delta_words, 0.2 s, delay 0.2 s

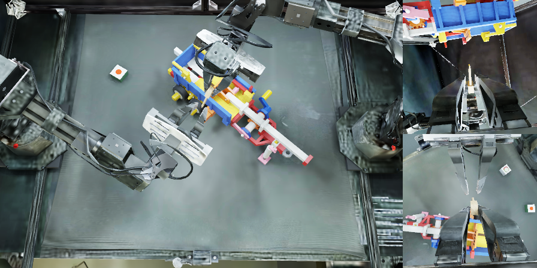R 24 737 382, -40 80 -45, -83 -12 54, 10. L -1 763 348, 45 40 80, -83 -15 54, 14. Camera 993, 0 93 35, 100 0 0

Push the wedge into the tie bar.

R right 0 close 10 L left 16 up 19 near 27 tipright 1 open 1
